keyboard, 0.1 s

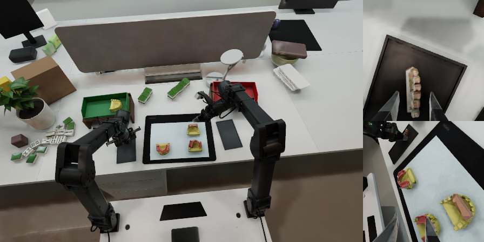R 61 735 474, -78 62 -12, 37 60 71, 31. L -298 863 433, -13 97 23, 87 0 49, 33. Camera 887, -1 84 54, 100 2 0

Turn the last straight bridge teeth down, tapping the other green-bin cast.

R> x1 L> r2 w1 x8
